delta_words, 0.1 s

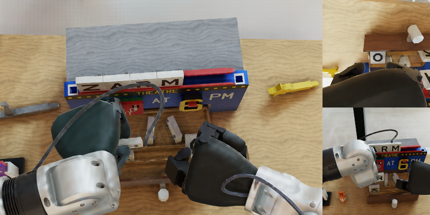R 66 740 166, -6 87 50, -100 -3 -7, 39, tips -28 54 126, -28 101 124, -58 39 54. L -53 710 175, 34 94 7, -4 -6 100, 10, tips 12 72 123, 10 84 121, 46 35 50. Camera 880, 0 95 31, 100 0 0

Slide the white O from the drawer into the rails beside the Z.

R left 5 down 8 away 2 tipaway 1 tipright 2 open 6t500501500i500499500 L left 67 down 2 near 4 tipaway 1 ccw 1 tipleft 3 close 10i500500500
